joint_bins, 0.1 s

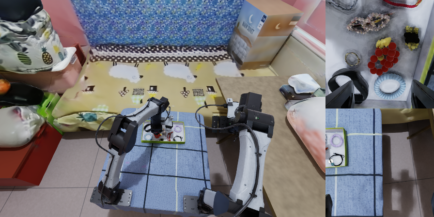R joints -14 76 99 -84 -6 -12, 273 -277 328, 49 -1 -87, 0 -100 1, 98. L joints -26 125 105 -70 0 55, 377 44 76, -1 1 -100, -99 -15 1, 59. Camera -93 -17 869, 63 3 -78, 8 -100 2

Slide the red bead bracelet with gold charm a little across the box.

128 128 128 128 128 128 255 126 124 129 128 127 95 169
